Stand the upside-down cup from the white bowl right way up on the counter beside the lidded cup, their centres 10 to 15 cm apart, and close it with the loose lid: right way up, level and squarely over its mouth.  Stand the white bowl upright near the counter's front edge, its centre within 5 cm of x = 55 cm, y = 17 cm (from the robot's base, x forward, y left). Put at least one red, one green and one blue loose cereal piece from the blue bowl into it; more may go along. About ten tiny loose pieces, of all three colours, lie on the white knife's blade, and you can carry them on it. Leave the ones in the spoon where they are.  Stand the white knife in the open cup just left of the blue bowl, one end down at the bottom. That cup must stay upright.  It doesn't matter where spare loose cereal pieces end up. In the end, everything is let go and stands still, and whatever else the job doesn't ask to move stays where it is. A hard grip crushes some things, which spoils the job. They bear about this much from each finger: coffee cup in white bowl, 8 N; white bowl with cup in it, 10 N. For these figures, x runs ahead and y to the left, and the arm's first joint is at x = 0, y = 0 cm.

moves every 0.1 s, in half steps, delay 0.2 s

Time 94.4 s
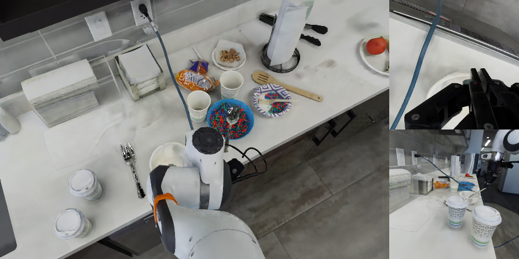C563 R502735325493600507435501424008e521609221

R491484529478504474491
R493486528479504475491
R494490526482504478491
R495494525484502482491
R498498522489502485491
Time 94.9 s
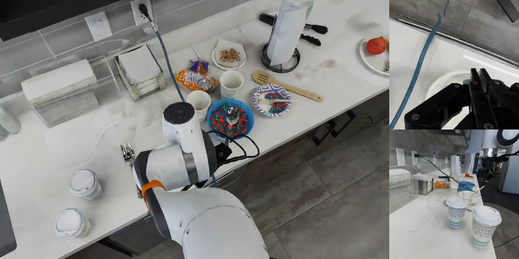C563 R499732327506600494434500424008e522610228

R499500520490502487491
R501500514495502488491
R503502513496502489491
R502502510498502490491
R504502508499504492491
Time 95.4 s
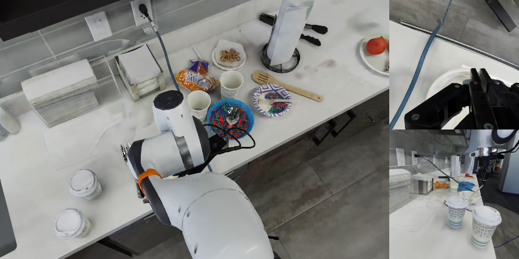C563 R498730329511599488435498424008e522612234

R505502509499504492491
R504502508499502494491
R503502505
hold
hold
